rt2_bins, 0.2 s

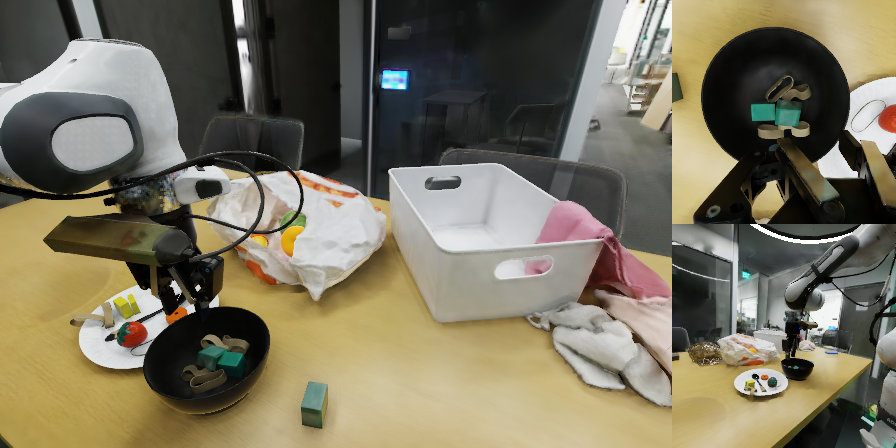R 410 25 108, 0 -1 -100, -10 99 -1, 51. Camera 114 -328 457, 82 33 -47, 36 -93 -2

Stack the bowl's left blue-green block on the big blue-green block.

0 128 121 127 128 128 123 109
